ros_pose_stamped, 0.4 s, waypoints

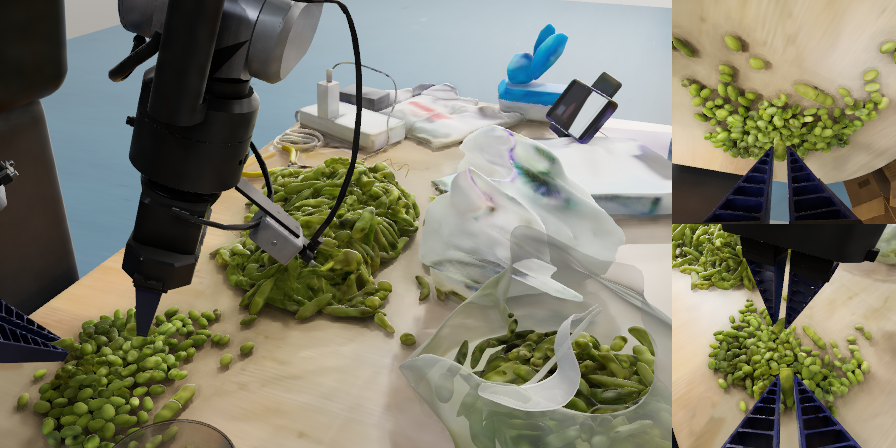R 179 -142 72, 46 62 -63, 79 -61 -1, 15. L 224 -78 65, -23 -12 -97, 42 -91 1, 15. Camera 570 -463 428, -34 81 -47, 92 39 0
right_pose: {position: {x: 0.1789, y: -0.1423, z: 0.0717}, orientation: {x: -0.812, y: -0.398, z: -0.381, w: 0.194}}
right_gripper: {position: 0.0148}
left_pose: {position: {x: 0.2237, y: -0.0784, z: 0.0653}, orientation: {x: 0.968, y: 0.212, z: -0.127, w: 0.032}}
left_gripper: {position: 0.0148}

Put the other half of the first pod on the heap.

right_pose: {position: {x: 0.1757, y: -0.1631, z: 0.0759}, orientation: {x: -0.812, y: -0.401, z: -0.380, w: 0.191}}
right_gripper: {position: 0.0123}
left_pose: {position: {x: 0.2222, y: -0.0929, z: 0.0655}, orientation: {x: 0.986, y: -0.167, z: -0.009, w: -0.003}}
left_gripper: {position: 0.0125}
